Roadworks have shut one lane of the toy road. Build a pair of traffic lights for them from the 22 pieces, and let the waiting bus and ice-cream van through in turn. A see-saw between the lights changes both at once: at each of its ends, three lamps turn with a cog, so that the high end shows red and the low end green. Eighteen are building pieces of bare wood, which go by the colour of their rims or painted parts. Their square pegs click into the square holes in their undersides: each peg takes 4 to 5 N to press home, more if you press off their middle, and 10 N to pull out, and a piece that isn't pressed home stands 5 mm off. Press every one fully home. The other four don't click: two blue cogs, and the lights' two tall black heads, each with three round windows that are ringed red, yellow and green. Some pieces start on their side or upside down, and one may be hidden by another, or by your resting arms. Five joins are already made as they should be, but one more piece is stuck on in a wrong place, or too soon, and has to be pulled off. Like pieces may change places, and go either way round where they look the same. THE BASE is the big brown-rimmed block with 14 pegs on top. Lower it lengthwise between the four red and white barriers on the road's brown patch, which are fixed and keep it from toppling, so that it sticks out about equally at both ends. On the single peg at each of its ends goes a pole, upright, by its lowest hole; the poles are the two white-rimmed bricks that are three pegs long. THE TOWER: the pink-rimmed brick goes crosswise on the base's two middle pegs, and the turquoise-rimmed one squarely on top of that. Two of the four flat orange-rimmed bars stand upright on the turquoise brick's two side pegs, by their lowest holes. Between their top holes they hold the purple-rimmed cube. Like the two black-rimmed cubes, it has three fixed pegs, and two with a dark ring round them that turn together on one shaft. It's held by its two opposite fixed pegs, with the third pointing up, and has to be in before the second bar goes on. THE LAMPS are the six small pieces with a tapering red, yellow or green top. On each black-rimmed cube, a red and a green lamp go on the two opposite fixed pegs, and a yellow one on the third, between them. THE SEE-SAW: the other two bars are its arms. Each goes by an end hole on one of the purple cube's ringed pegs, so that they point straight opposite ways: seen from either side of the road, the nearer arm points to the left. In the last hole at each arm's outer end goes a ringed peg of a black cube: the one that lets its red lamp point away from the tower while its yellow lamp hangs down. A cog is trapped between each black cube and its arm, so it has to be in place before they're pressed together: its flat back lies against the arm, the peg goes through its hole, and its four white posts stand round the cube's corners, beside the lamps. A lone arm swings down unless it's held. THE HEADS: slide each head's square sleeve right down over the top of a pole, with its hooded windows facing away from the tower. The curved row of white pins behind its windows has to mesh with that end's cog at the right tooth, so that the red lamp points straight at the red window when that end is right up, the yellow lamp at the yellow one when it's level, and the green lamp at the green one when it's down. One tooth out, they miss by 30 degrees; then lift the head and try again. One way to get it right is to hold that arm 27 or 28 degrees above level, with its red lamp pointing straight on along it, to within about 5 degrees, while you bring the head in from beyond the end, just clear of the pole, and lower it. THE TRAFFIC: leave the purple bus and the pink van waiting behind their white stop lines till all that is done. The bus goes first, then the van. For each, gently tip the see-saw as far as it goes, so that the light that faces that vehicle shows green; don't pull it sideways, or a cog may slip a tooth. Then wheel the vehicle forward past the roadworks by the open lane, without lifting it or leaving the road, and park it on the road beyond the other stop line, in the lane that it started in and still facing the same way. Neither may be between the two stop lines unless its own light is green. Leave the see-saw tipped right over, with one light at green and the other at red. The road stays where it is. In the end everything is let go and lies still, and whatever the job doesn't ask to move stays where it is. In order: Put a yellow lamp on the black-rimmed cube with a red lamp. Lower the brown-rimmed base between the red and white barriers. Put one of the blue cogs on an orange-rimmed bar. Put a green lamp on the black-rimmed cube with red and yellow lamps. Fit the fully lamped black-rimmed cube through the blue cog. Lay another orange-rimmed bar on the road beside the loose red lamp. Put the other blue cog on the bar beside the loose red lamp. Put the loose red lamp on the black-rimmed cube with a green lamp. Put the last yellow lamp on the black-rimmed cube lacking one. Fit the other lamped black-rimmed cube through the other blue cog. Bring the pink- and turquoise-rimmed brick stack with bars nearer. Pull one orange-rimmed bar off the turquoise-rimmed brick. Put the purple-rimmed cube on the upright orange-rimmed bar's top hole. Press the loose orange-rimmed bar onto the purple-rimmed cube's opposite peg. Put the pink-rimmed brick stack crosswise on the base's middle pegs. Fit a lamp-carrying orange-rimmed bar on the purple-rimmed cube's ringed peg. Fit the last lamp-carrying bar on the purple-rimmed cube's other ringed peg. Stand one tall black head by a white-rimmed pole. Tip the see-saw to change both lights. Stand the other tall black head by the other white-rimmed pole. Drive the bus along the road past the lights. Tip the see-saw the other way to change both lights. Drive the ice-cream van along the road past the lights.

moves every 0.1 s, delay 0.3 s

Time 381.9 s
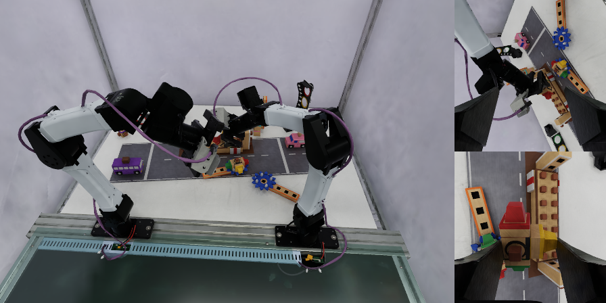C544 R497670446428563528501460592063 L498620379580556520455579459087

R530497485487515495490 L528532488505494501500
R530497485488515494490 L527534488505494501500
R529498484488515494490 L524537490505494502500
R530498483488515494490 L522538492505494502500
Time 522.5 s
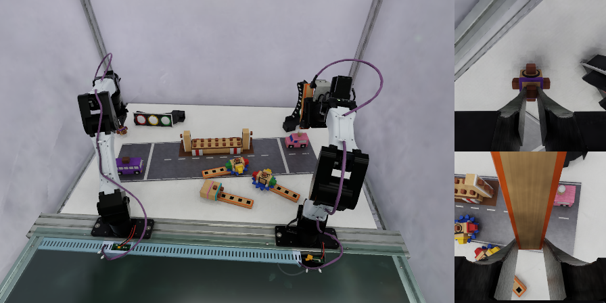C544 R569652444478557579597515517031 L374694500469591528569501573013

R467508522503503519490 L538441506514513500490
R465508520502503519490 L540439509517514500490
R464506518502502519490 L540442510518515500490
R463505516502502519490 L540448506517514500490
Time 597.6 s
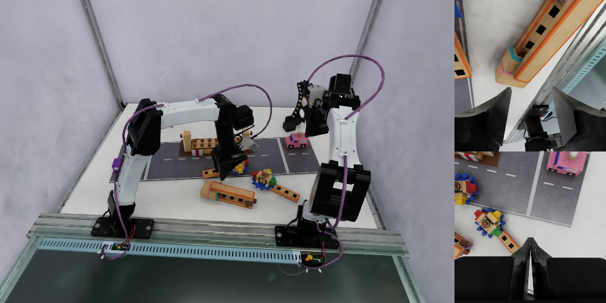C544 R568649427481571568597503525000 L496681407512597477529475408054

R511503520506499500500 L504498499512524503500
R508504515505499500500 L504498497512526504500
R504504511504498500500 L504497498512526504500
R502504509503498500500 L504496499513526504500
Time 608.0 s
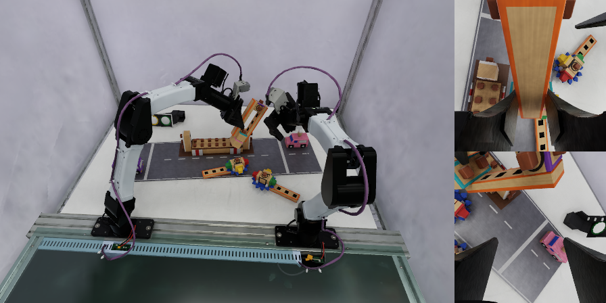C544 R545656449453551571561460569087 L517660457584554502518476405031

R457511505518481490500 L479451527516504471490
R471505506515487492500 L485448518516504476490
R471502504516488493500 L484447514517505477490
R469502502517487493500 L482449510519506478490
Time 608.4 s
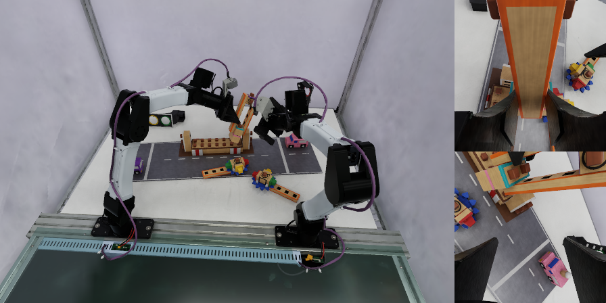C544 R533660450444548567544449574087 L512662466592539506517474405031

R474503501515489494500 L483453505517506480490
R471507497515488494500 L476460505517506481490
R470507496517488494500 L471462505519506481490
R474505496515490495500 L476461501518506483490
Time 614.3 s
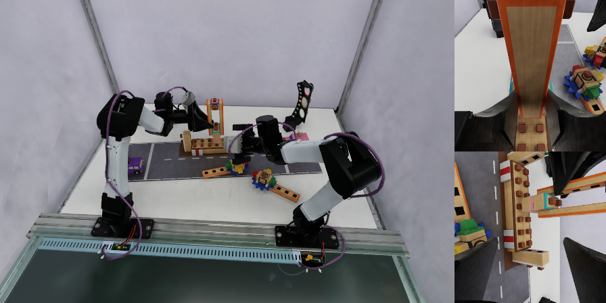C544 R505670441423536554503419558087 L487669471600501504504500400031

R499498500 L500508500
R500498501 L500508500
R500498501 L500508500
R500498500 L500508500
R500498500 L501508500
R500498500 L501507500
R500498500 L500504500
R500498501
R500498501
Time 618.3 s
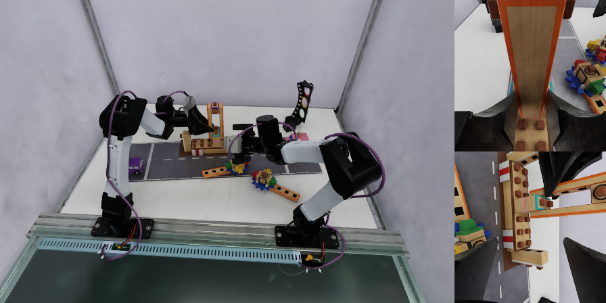C544 R505670441423535554503419558087 L487673470600501504504500400031

L497547487478500506490
L496548486477500507490
L496550485476500507490
L496551484475501507490
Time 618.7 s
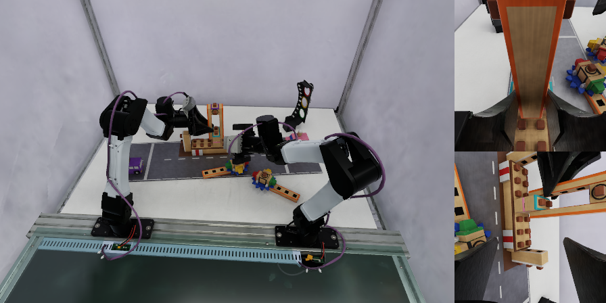C544 R505670441423535554503419558087 L487674470600501504504501400031

L496553483474501507490
L496554483474501507490
L495555483473501508490
L495557482472501508490
L495557482472501508490
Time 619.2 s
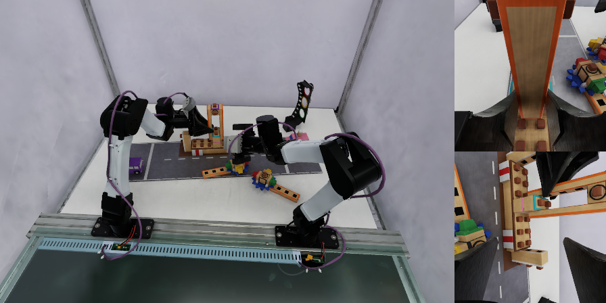C544 R505670441423535554503419558087 L487675470600501505505500400031

L495557481472501508490
L495557482472501508490
L495557482472501508490
L496557481472501508490
L496557481472501508490
L496557481472501508490
L495557482472501508490
L495551484475500507490
L496545486478500506490
L497539487481501506490
L497533489484500505490
L498528491487500504490
L498522493489500503490
L499516495492500502490
L499511497494500502490
L500505498497500501490
L500500500500500500490
L500500500500500500518
L500500500500500500518
L500500500500500500517
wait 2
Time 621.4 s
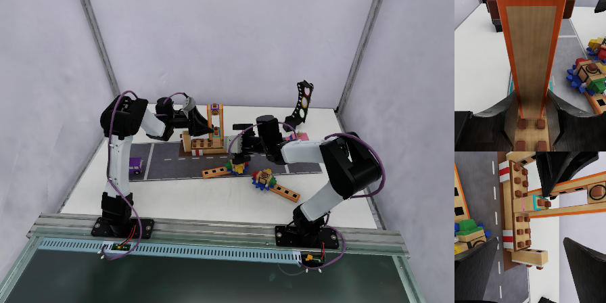C544 R505670441423535554503419558087 L487675470600501505505500400038

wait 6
R498500501498500500500 L495499500
R497500502496500499500 L491498500
R493501502492501496500 L480495500
R491506501487501493500 L470492499
R490512497481502490500 L461487500
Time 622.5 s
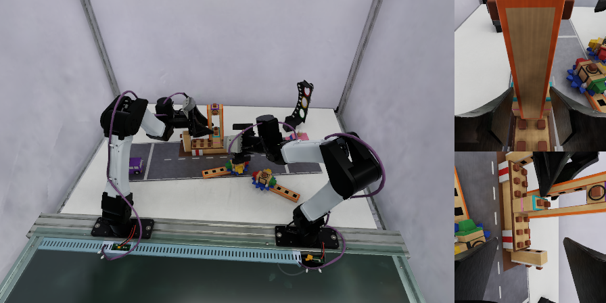C544 R505670442423535554504418558087 L487674470600501505505501400048

R491518494477503487500 L459480498500500500500
R494522490474505484467 L463472501501497500500
R496523487472506482467 L466467504500494500500
R499525483472506480475 L468466510499489502500
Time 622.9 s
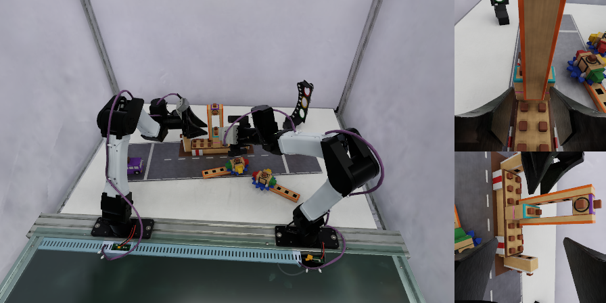C544 R500663444423539551501421561087 L479676472600502507507498400048

R502526481472506478500 L467466515496484503500
R507528481477506481500 L475474513496486503500
R508529481477506480500 L472475515495483503500
R508529480478506479500 L468476516494481504500
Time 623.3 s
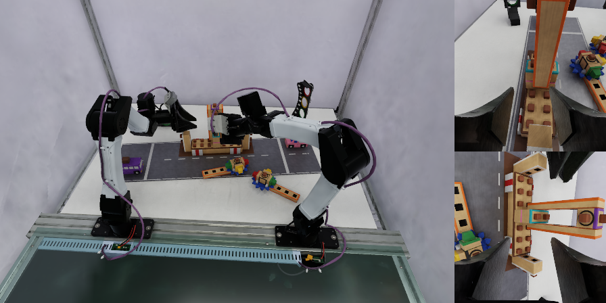C544 R496661444428553545495431573055 L469669474599502513513498401048

R506524483481505482500 L471478515495483504500
R503523483482505481500 L465472513496480505500
R505525481481505478500 L463470511496479506500
R505523485484505481500 L469473510498483505500
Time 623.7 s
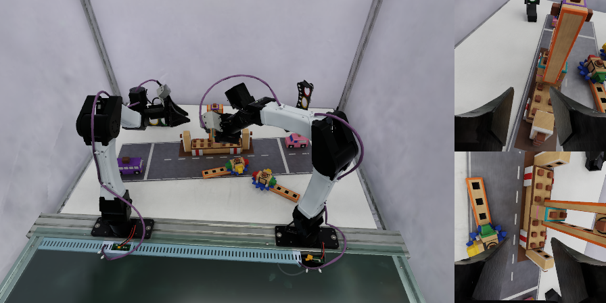C544 R494663441439571535487447584055 L460664478595507529530492405048

R503526485483505479500 L464472507498482506500
R506530483483505476500 L461473504496480508500
R505525486485504480500 L467476502497484507500
R503530484486503478500 L463472498497482508500
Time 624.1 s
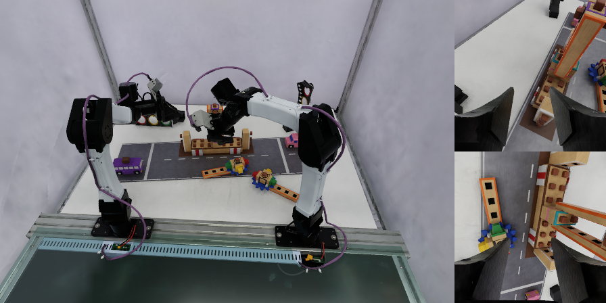C544 R491664439449582527483459590055 L451659480588513545546489412048

R505533482485504475500 L461473494497482509500
R505527486488504478500 L467478494497484508500
R503533485488503477500 L464477488497484509500
R507537483487503475500 L463478484496483510500
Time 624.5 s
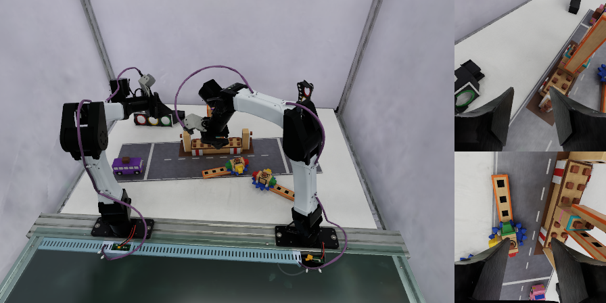C544 R488668438460590520479471593055 L443656480580521556559487420048

R507530486489503477500 L467481484496485509500
R506534485490503478500 L465480480496485509500
R510535482490502477500 L465481476495485510500
R511530484492502479500 L467483476495486510500
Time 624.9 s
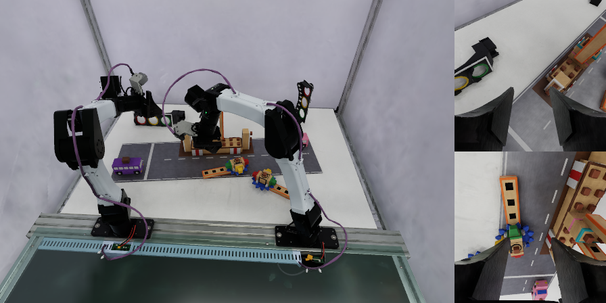C544 R485674436475596512476482595055 L433654477568531566572487432048

R511529487493502482500 L468483471494486510500
R514528487494502485500 L469483467494486511500
R515525489495502487500 L470486466493487510500
R513521490496502489500 L473486465494488510500
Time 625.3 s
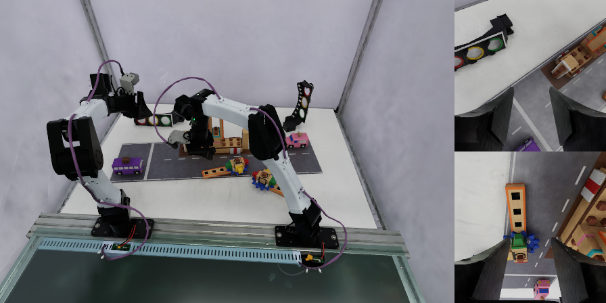C544 R481683435489599505475492596055 L422652469553543573583489445048

R513520490497501490500 L477487469495490509500
R513519490496501490500 L481489472496492508500
R513519490496501490500 L484488477497493507500
R513519490496501491500 L486487482498494506500
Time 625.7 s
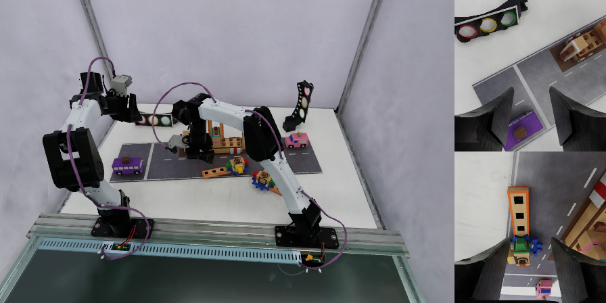C544 R481686434493600504475495597055 L415651461542552575589492456048

R513519490496501491500 L489486487500495505500
R513518490496501491500 L490485490501496504500
R514517490496501491500 L491484491502497504500
R514517490496501491500 L492484492502497504500
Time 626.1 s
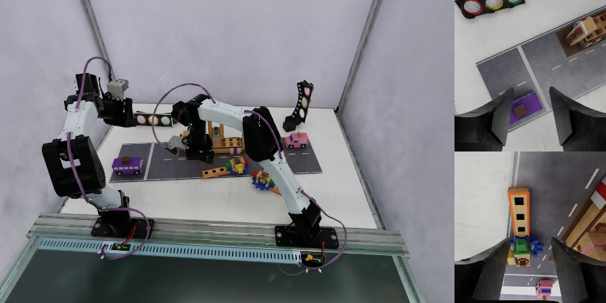C544 R481687434494600503475495597055 L410653452532560573593495463048

R513517490496501491500 L492483492502497504500
R514517490496501491500 L493482492503497504500
R513517490496501491500 L493482494503498504500
R513517490496501491500 L494482497504498503500
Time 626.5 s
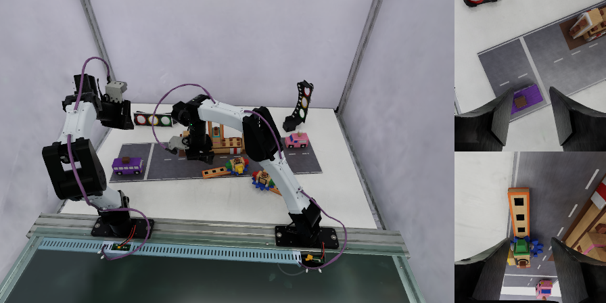C544 R481687434494600503475495597055 L409653450529563572594496465048

R514517490496501491500 L495483499504499502500
R513517490496501491500 L496483501504499502500
R513517490496501491500 L496483501505499502500
R514517490496501491500 L497482502505500502500
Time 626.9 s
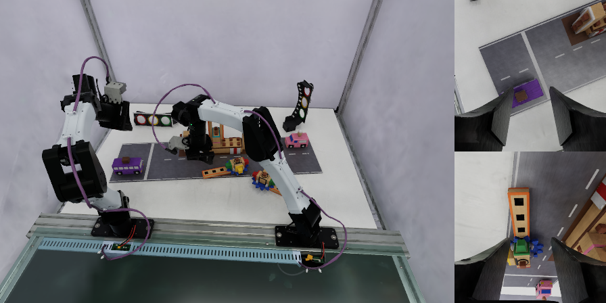C544 R481687434494600503475495597055 L408653447527565571594497467048

R514517490496501491500 L497482502505500502500
R514517490496501491500 L497482502505500502500
R514516490496501491500 L497482502505500502500
R513516490496501491500 L497483503505499502500
R512514491497501492500 L497483503505499502500
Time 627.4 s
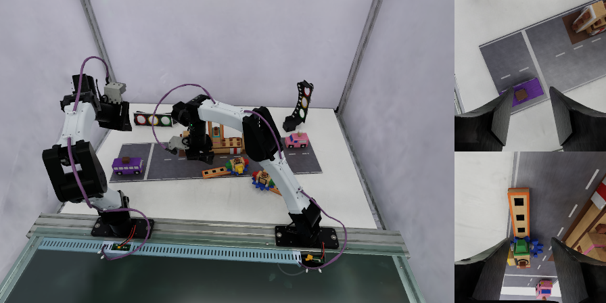C544 R481687434494600503475495597055 L407653447527566571594497467048

R511512492497500492500 L497482503505499502500
R510512492497500493500 L497482503506500501500
R510511492497500493500 L498482503506500501500
R510511492497500493500 L498482503506500501500
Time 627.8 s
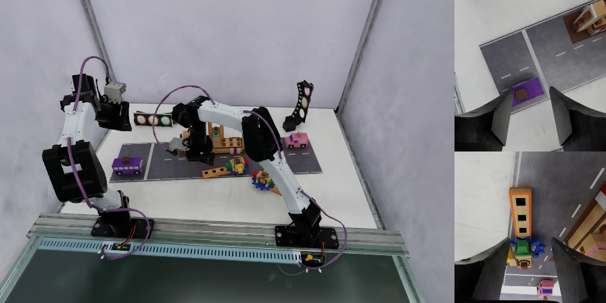C544 R482688434495600503476496597055 L407653447526566571595497468048

R510511492497500493500 L499482503506500501500
R510511492497500493500 L499482503506500501500
R510511492497500493500 L499482503506500501500
R509510493497500494500 L499482503506500501500
R507507494498501495500 L499482503506500501500
R506503496499501497500 L499483503505500501500
R504500498 L499487503504500501500
R504499498 L499494502
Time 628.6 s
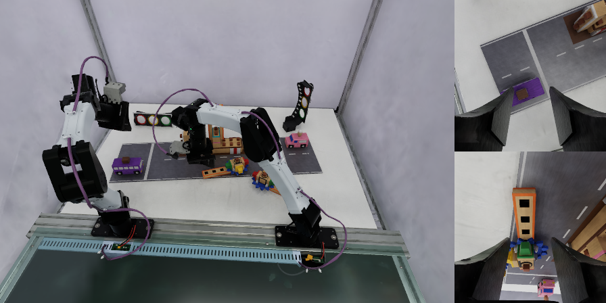C544 R483691433499600502475498597055 L407653447526566571595498468048

R502498499
R502498499
R502498499
R502501499
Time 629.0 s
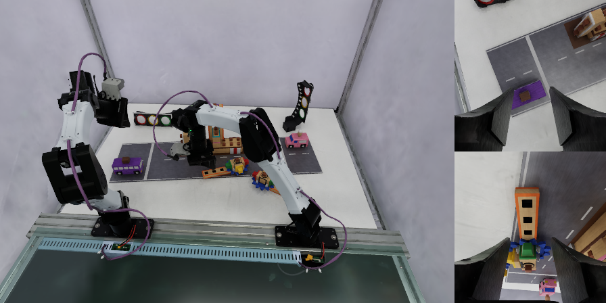C544 R484692432501600501475499597055 L407649447525563574595500468048

R502505498
R502513498
R501518499
R498513501
R496511503503500502500
R494508504503500503500
R495510503503500503500
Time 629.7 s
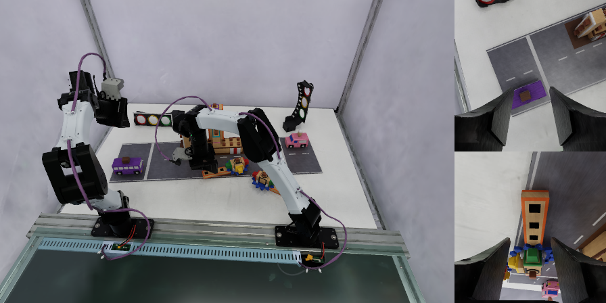C544 R486696430504600499476502597055 L406649447525563574595500468048

R496506503502500503500
R496505503502500502500
R495503504502500503500
R496505503
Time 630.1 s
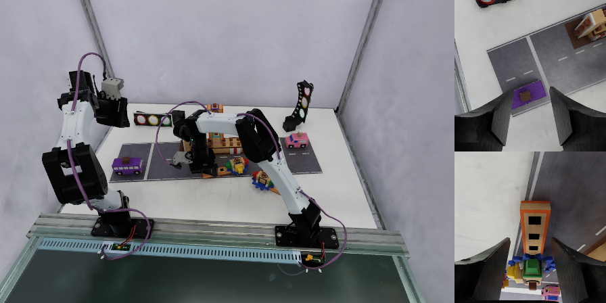C544 R486701430504600499475502597055 L406649447525563574595500468048

R497506502
R497506503
R497505503
R497504502
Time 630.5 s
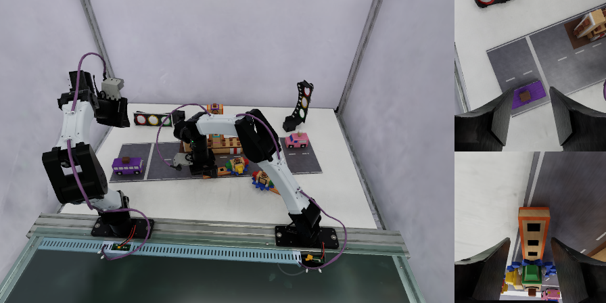C544 R485703430503600500475501597055 L407649447525563574595500468048

R498503502
R498501502
R498501502
R499501501
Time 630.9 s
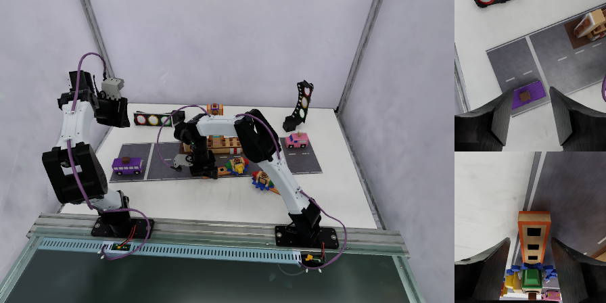C544 R485704431503600500475500597055 L407649447525563574595500468048

R499501501
hold
hold
R499500501
R499500501
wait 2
R499500501500500500460
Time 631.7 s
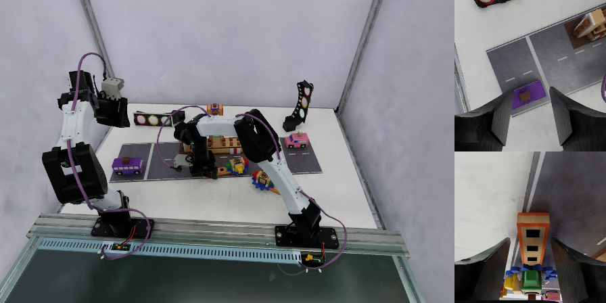C544 R485705431502600501475500597055 L407649447525563574595500468048

R500500501500500500460
R500500501500500500460
R499500500500500500471
R499500500500500500471
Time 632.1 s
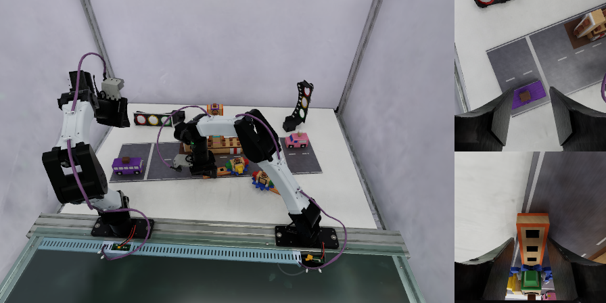C544 R485705431502600501475499597037 L407649447525563574595500468048

R499500500500500500471
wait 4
R499495500
R499490500
R498481500499501501490
R497470500499502503490
R493464499499505507490
R490463497498508511490
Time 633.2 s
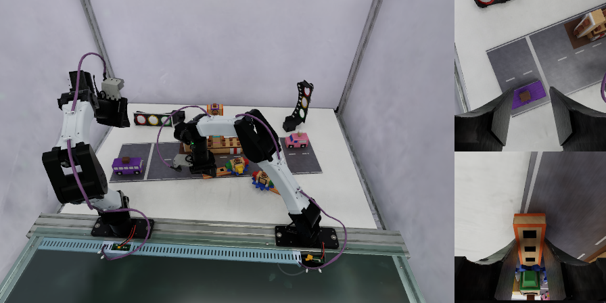C544 R485705431502600501475499597031 L407649447525563574595500468048

R487463495497512516490
R483459495497515521490
R479454497498517526490
R479454497498518528490
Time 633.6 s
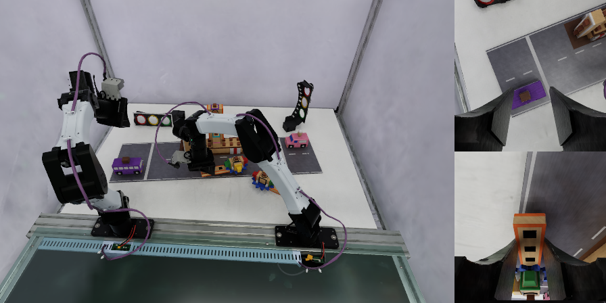C544 R483702431500600500479500598031 L407649447525563574595500468048

R481458498496519528490
R481462498494519527490
R481463497493519527490
R481462496492519527490
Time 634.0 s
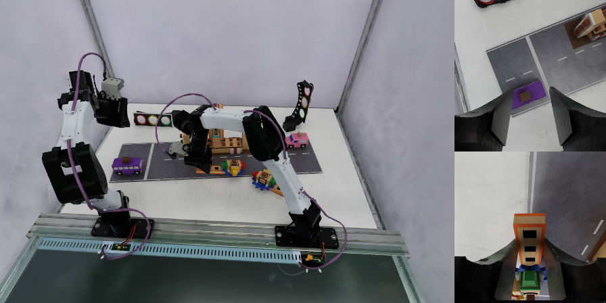C544 R479695427483599498492501600031 L407649447525563574595500468048

R482459496491519527490
R483457497491519528490
R485457498490519527490
R487459499490519527490
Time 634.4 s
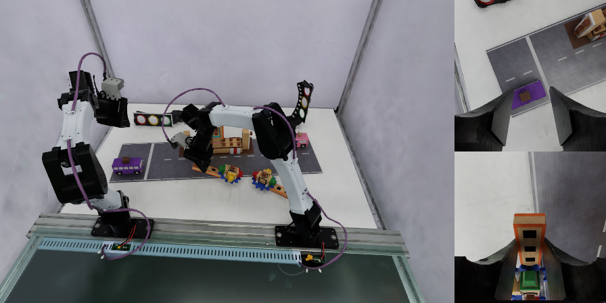C544 R476691425468595496508507599031 L407649447525563574595500468048

R487459501489519527490 L506500501500501497506
R487460503489519527490 L513499502500503495506
R486459506489518527490 L528498503500506489505
R485457509490518528490 L541496503500509484500
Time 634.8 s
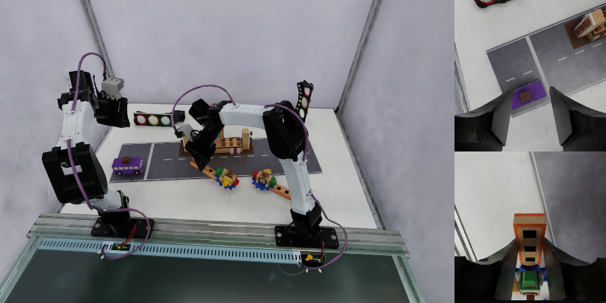C544 R474685423449586495526521594031 L407649447525563574595500468048

R486460508494512523490 L538497502500508485500
R486458509495511524490 L542497500499509483500
R487455510495510525490 L545498498497509481500
R489458508496509523490 L541501496496508482500
